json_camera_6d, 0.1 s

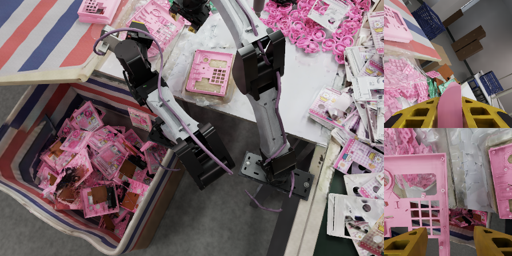R -23 -309 823, -30 19 94, 82 56 15, 40. L -168 -294 821, -16 -89 43, 42 -45 -79, 16. Camera 863, -12 -37 -92
{"right": {"position": [-0.023, -0.309, 0.823], "rotation": [0.496, -0.808, 0.317, 0.816, 0.559, 0.147], "gripper": 0.040}, "left": {"position": [-0.168, -0.294, 0.821], "rotation": [-0.893, -0.052, -0.446, 0.420, -0.454, -0.786], "gripper": 0.016}}

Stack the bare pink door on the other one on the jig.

{"right": {"position": [-0.023, -0.309, 0.823], "rotation": [0.496, -0.808, 0.317, 0.816, 0.559, 0.147], "gripper": 0.039}, "left": {"position": [-0.168, -0.297, 0.816], "rotation": [-0.886, -0.045, -0.462, 0.434, -0.431, -0.791], "gripper": 0.000}}
